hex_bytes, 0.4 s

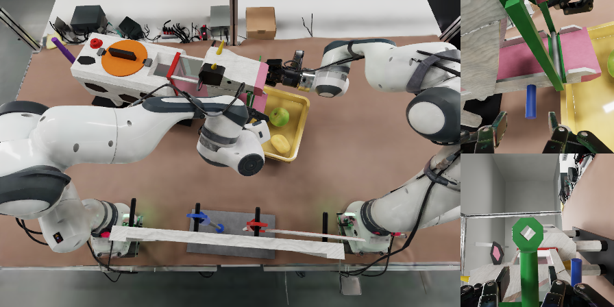R 91 758 644, -97 0 25, 0 100 0, 47. L 5 789 430, -10 69 71, 90 37 -23, 51. Camera 1040, -2 94 35, 100 2 0

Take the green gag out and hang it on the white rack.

7F17F67E68048007EEEC67F97F886A800800800659
